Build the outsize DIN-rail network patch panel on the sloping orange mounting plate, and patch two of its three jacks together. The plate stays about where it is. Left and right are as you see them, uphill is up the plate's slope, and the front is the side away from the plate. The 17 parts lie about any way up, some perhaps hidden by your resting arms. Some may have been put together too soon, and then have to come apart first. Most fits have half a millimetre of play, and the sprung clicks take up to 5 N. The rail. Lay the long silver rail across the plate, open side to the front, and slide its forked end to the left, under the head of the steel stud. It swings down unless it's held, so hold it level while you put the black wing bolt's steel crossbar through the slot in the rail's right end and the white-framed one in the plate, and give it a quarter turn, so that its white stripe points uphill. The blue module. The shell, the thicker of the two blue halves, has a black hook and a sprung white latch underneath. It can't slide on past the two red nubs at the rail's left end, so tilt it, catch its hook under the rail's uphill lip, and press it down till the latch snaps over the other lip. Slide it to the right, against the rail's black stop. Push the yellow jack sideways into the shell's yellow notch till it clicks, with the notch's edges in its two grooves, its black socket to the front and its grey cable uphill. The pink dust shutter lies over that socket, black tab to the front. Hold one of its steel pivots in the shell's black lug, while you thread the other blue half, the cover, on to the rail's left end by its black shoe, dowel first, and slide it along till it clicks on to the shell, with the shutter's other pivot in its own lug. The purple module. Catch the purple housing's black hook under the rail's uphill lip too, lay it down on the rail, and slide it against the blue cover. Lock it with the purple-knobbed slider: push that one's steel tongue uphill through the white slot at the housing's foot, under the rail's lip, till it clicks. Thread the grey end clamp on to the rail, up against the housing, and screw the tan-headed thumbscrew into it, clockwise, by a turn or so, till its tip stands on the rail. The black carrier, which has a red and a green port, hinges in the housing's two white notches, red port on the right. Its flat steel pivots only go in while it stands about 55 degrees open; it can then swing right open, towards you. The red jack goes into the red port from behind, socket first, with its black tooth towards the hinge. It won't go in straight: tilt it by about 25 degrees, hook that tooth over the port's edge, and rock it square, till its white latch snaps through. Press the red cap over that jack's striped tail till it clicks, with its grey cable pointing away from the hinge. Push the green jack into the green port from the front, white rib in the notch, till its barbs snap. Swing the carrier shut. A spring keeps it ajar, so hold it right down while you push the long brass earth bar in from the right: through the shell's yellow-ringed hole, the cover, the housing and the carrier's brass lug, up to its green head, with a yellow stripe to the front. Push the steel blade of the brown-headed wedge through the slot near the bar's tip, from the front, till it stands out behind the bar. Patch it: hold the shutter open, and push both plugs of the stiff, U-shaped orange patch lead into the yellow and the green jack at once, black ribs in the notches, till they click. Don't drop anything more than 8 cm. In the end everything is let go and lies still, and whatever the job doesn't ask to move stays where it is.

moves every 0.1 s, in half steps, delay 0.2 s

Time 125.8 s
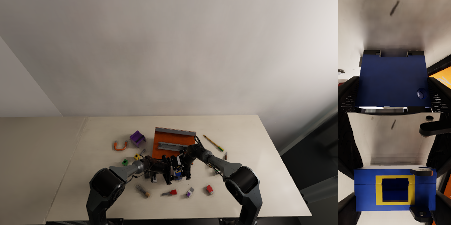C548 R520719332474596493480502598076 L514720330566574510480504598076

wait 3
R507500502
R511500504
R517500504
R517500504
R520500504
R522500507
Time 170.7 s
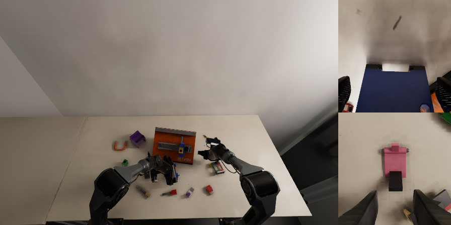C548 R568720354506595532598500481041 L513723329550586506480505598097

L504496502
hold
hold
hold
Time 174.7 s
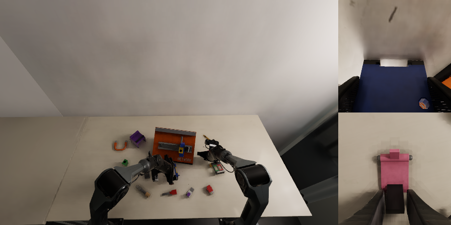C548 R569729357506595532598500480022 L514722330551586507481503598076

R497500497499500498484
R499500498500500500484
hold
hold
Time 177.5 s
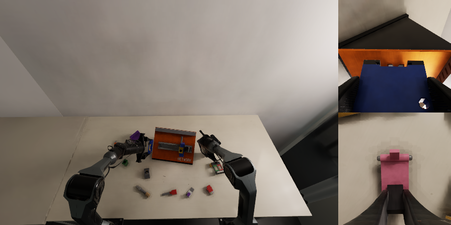C548 R567727363529594516552499415017 L475702361558567546510438578076

hold
hold
hold
hold
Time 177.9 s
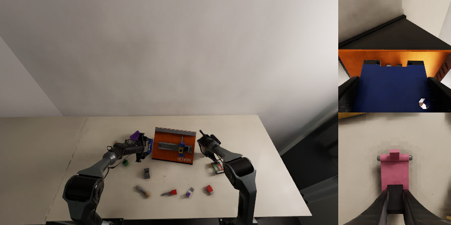C548 R567726363529594517552499415017 L475701361557567547510437577076

R500504500
R500510500
R500514500
R500516500501502502490
R500512497
R502508496
R502506493497500500517
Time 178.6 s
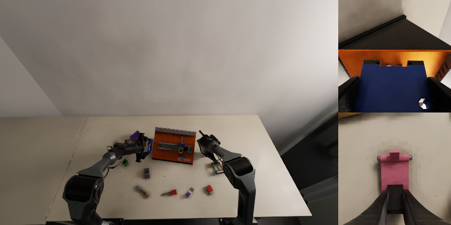C548 R567728364528594518552501415017 L475701361557567547510437577076

R502506493497500500517
R502506493497500500514
R502506493
R502506493
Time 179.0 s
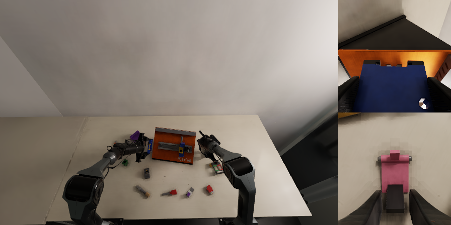C548 R567728364528594518552501414032 L475701361557567547510437577076

R500504494
R500502497
R500502497
hold
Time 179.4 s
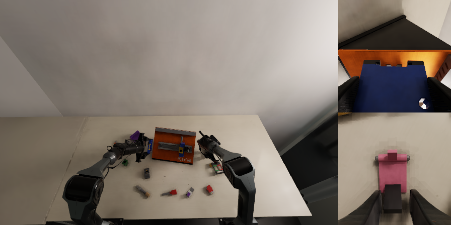C548 R567728364528594518552500414033 L475701361557567547510437577076

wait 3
R496486498
R492474497
R486450496503502503500
R483428499504504505500
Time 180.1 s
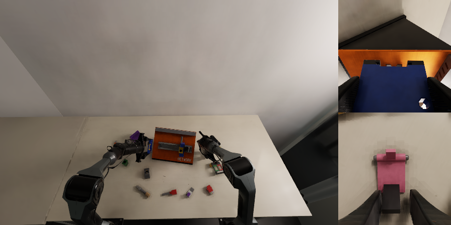C548 R567729363528594517552500414033 L475701361557567547510437577076

R481422521515520524500
R483428541525536539500
R491434569537554555500
R499432591546566566500
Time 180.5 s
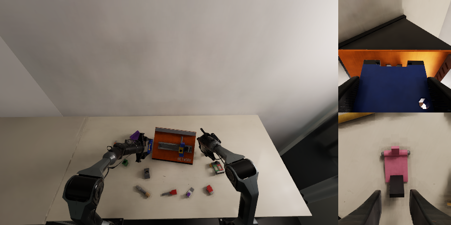C548 R565721364523595519547506412033 L475701361557567547510437577076

R512418606553570568500
R521406611556570568500
R510400597554542557500
R495398580552516545500
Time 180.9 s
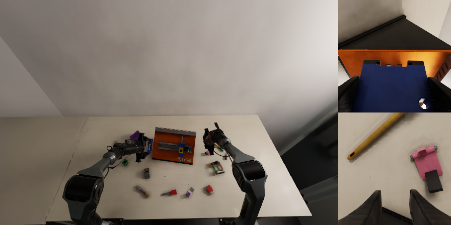C548 R565714374504595532513531406033 L475701361557567547510437577076

R469402556552480521500
R453408538554458501500
R460416524556446476500
R472418519558444460500
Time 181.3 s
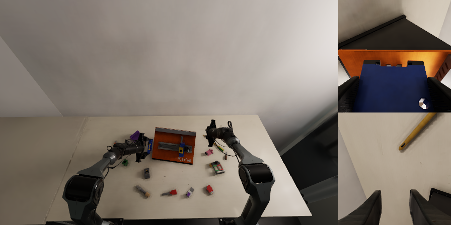C548 R564700389485580558490557419033 L475701361557567547510437577076

R490424513558446442500
R503428510557448428500
R512438505552448419500
R514444501548448411500
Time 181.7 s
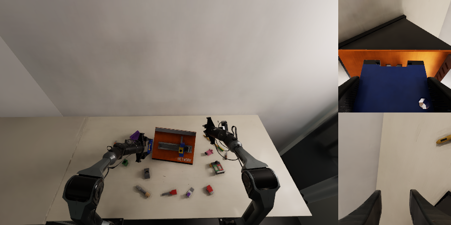C548 R560691391479565573526576440033 L475701361557567547510437577076

R506458489537444411500
R499470477529442411500
R525438495543460403500
R553402518563474393500
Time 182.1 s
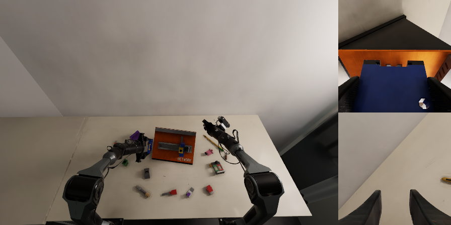C548 R562686391482557580568566468033 L475701361557567547510437577076

R550404515561474393500
R531424500544470391500
R523444483529472393500
R523452480526476396500
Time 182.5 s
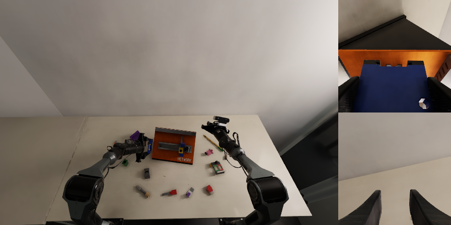C548 R567677391493542590599515501033 L475701361557567547510437577076

R509484474517482412500
R493514467507488428500
R467566449490492448500
R455602436478496466500
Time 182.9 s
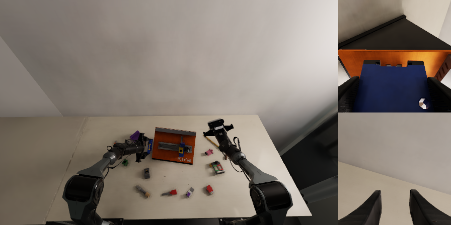C548 R570675387499535594591462515033 L475701361557567547510437577076

R459624419470502471500
R467638410465504472500
R485638397460504466500
R499634388459506464500
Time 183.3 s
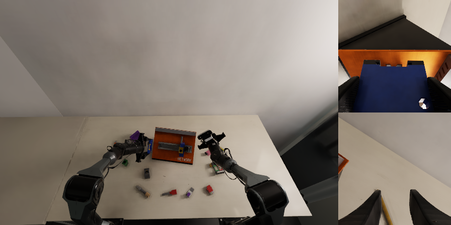C548 R563692375504547588580446525033 L475701361557567547510437577076

R513612407464504465500
R521594429473504468500
R522562470483504480500
R520538499494504490500
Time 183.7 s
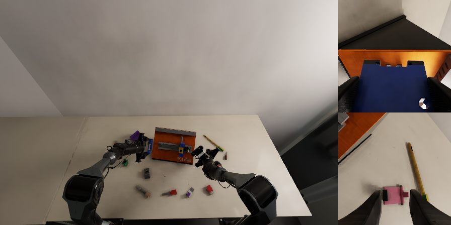C548 R562713358515563576569438538033 L475701361557567547510437577076

R511516509
R506504510
R502496509
R502494509
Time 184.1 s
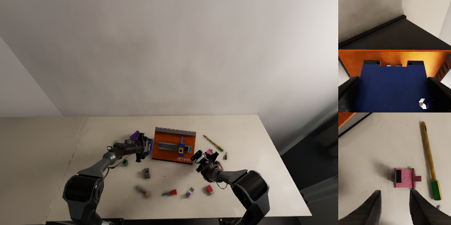C548 R565721355520567571565436541033 L475701361557567547510437577076

R502492509
R502494509
R501494507
R500494506
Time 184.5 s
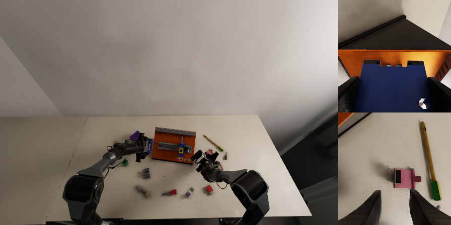C548 R565721355521567572565436541033 L475701361557567547510437577076

R498496504
hold
hold
hold
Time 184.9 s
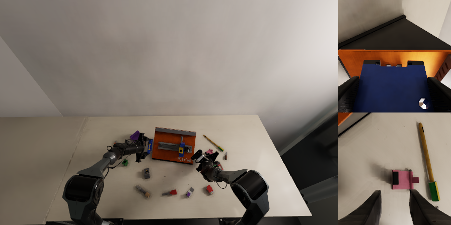C548 R565720356521566572565436540033 L475701361557567547510437577076

hold
R501504510500500500490
R499508517498500501490
R501516523498500501494
R503520521
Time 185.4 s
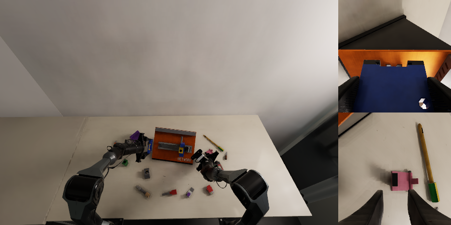C548 R565720357521566572565435539027 L475701361557567547510437577076

R502524517
R498518510
R497516508
R497514508
